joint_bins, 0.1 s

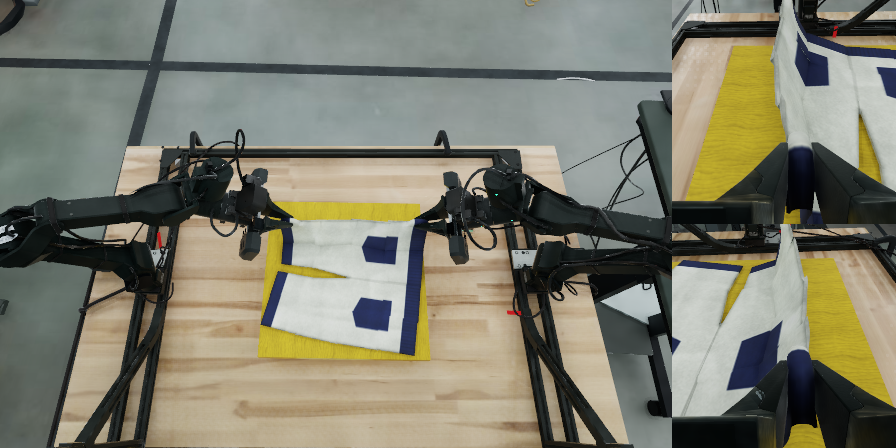R joints -25 51 31 -7 -20 -9, 72 -160 211, 3 90 -44, 100 -4 -1, 12. L joints 23 65 37 -3 21 12, 76 120 212, -2 -89 -46, -100 2 0, 12. Camera -306 15 1041, 41 0 -91, 0 -100 0

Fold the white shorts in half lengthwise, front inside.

128 128 128 128 128 128 0 128 128 127 130 128 128 0
